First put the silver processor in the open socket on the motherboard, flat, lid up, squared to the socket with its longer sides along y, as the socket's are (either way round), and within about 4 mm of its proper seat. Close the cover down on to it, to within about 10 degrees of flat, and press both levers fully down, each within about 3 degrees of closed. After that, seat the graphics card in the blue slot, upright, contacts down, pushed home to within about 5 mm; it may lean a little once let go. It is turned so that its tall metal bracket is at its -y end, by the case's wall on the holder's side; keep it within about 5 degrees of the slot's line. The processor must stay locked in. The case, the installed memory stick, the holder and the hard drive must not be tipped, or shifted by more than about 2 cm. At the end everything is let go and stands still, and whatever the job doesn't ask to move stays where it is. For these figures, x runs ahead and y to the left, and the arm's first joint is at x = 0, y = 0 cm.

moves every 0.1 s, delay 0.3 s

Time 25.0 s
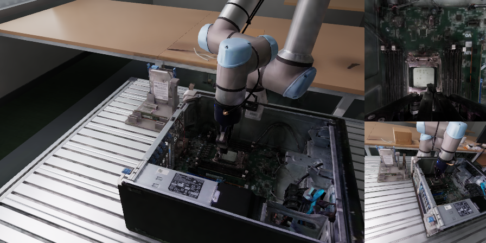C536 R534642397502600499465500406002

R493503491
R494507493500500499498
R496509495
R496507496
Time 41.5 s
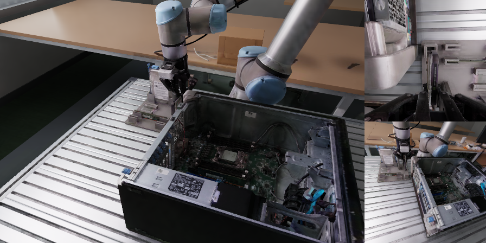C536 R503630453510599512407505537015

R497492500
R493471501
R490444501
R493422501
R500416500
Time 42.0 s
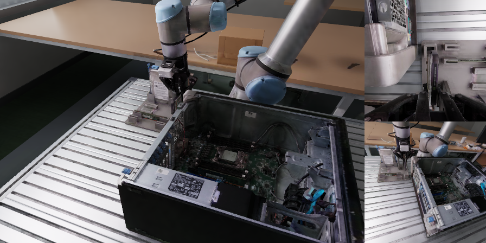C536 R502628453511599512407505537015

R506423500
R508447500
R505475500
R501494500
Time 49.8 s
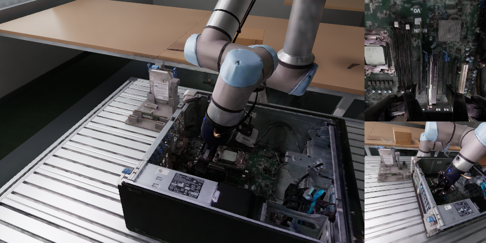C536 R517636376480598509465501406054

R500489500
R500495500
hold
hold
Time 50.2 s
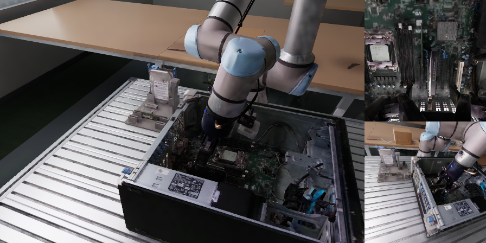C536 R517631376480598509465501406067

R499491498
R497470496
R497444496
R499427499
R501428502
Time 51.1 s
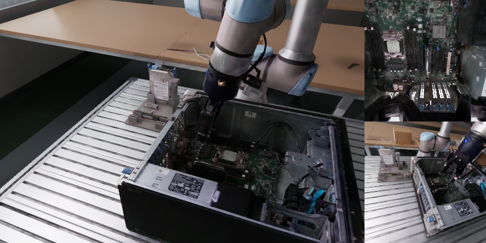C536 R517604375480598509465501406067

hold
hold
hold
hold
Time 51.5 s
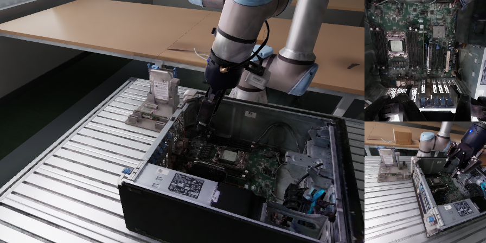C536 R517600375480598509465501406067

hold
hold
hold
hold
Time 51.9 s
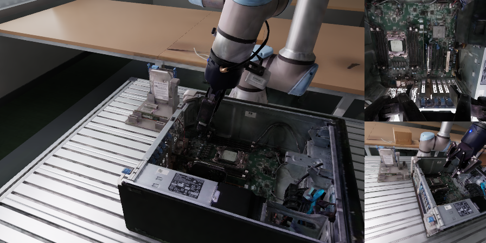C536 R517600376480598509465501406067

hold
hold
hold
hold
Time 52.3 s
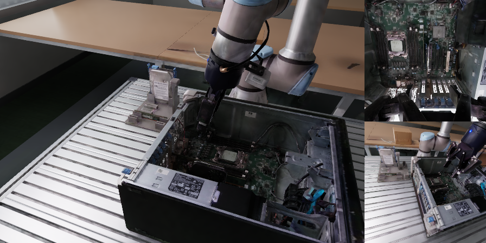C536 R517600376480598509465501406067

done
